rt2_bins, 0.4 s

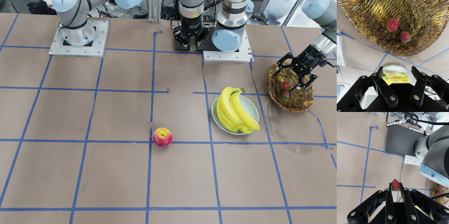R 222 151 191, -11 17 -98, -17 97 19, 27. L 330 531 111, 25 -42 -87, 85 52 -1, 87. Camera 869 13 802, -49 6 -87, 1 100 6

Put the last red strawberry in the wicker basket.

0 128 127 136 128 128 128 255 131 124 131 124 124 128 1
